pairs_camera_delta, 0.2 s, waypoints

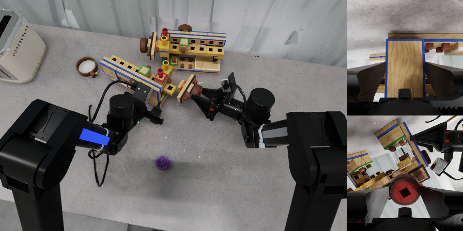R 77 -66 694, -87 -41 29, -47 47 -75, 51. L -79 -52 767, 41 -48 78, -87 -46 18, 63. Camera 757, 0 -37 -93

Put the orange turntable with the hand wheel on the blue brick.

R: position x=-7 y=-7 z=+0 rotation rx=+0.2 ry=-0.4 rz=+0.6 grip=-40 | L: position x=-2 y=+7 z=+6 rotation rx=-1.5 ry=-0.6 rz=+0.2 grip=-41
